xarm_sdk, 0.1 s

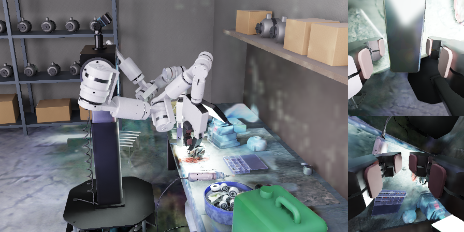R 431 -276 174, -1 36 -93, -34 88 34, 25. L 456 146 15, 0 1 -100, -39 -92 -1, 101. Camera 134 -1829 914, 13 93 -34, 99 -14 0
right.set_servo_cartesian([431.2, -276.1, 174.1, 160.1, 6.3, -160.8])
right.set_gripper_position(209)
left.set_servo_cartesian([456.4, 146.0, 14.8, -179.7, 0.2, -22.8])
left.set_gripper_position(839)

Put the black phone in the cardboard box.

right.set_servo_cartesian([431.0, -275.9, 173.9, 160.1, 6.2, -160.8])
right.set_gripper_position(202)
left.set_servo_cartesian([456.4, 146.0, 13.1, -179.6, 0.2, -22.7])
left.set_gripper_position(847)
